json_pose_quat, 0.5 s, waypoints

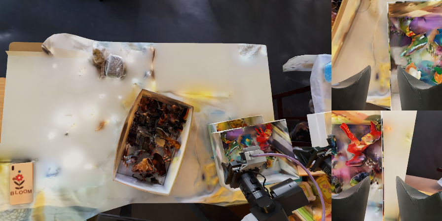R 448 -334 227, 62 25 -75, 39 -92 2, 39. L 349 -61 226, 62 21 -76, 35 -93 3, 39. Camera 385 284 863, 15 -14 -98, 20 -97 17
{"right": {"position": [0.448, -0.334, 0.227], "rotation": [0.063, -0.915, -0.189, -0.351], "gripper": 0.039}, "left": {"position": [0.349, -0.061, 0.226], "rotation": [0.051, -0.921, -0.173, -0.345], "gripper": 0.039}}

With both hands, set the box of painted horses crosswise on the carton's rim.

{"right": {"position": [0.452, -0.335, 0.212], "rotation": [0.073, -0.913, -0.192, -0.353]}, "left": {"position": [0.356, -0.076, 0.213], "rotation": [0.044, -0.912, -0.189, -0.361]}}
